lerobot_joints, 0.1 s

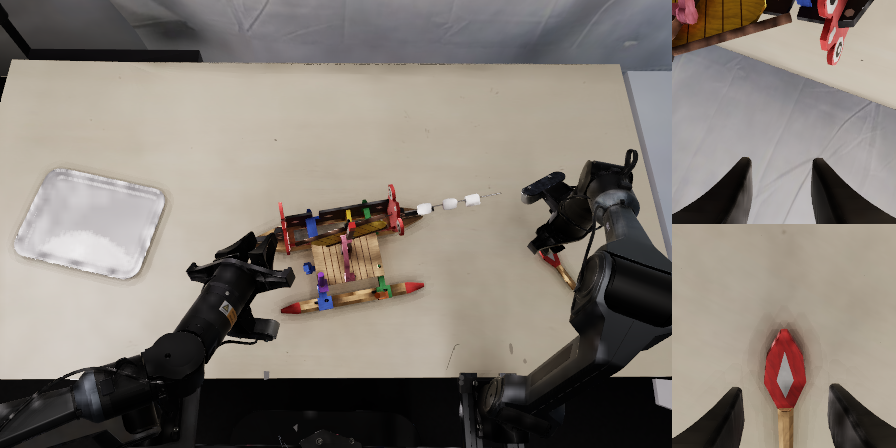R joints -22 112 -68 -7 58 -47, 295 -434 53, -12 -9 -99, 51 -86 2, 45. L joints -69 59 -33 71 42 62, 232 100 237, 83 -33 -45, 15 91 -39, 29. Camera 7 2 933, 34 -2 -94, 0 -100 2
{"right_j1.pos": -21.5, "right_j2.pos": 111.9, "right_j3.pos": -67.9, "right_j4.pos": -7.2, "right_j5.pos": 57.6, "right_j6.pos": -47.2, "right_grip.pos": 46, "left_j1.pos": -69.4, "left_j2.pos": 59.2, "left_j3.pos": -33.4, "left_j4.pos": 71.2, "left_j5.pos": 42.1, "left_j6.pos": 62.0, "left_grip.pos": 30}

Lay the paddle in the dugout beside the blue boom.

{"right_j1.pos": -22.2, "right_j2.pos": 112.0, "right_j3.pos": -68.7, "right_j4.pos": -7.4, "right_j5.pos": 59.3, "right_j6.pos": -47.7, "right_grip.pos": 47, "left_j1.pos": -69.4, "left_j2.pos": 59.2, "left_j3.pos": -33.4, "left_j4.pos": 71.2, "left_j5.pos": 42.1, "left_j6.pos": 62.0, "left_grip.pos": 29}
